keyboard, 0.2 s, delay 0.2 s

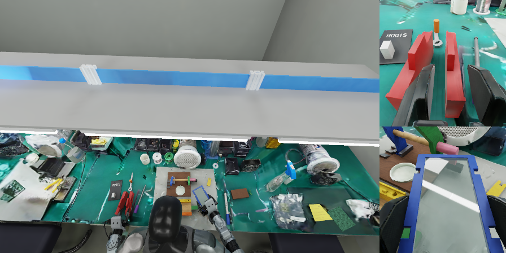R 104 986 258, -43 38 82, 88 -2 47, 74. L -359 1018 203, 1 26 97, 100 -1 0, 33. Camera 1090, 2 76 64, 100 -2 0

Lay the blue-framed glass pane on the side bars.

R> a31 f3 s7 q12 x41
